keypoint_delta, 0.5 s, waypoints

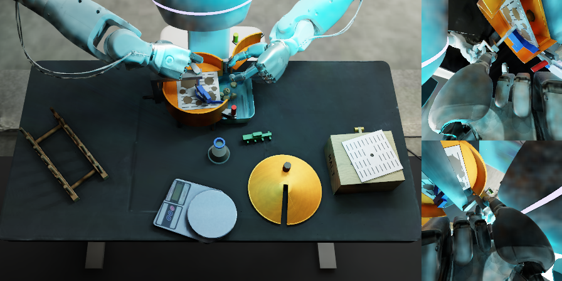R -59 1014 730, 30 81 50, -80 -7 60, 12, tips -42 -86 196, -41 -107 196, -24 -78 97, -3 -79 92, 16 -86 82. L 57 1047 708, -94 33 -10, 10 -1 -100, 26, tips -44 80 194, -43 114 194, -24 80 99, -4 81 93, 15 86 83. Camera 1223, 0 91 43, 100 0 0

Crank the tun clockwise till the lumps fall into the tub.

R542500497495499503505500496m500500500 L500500500500500495499500504i500500500
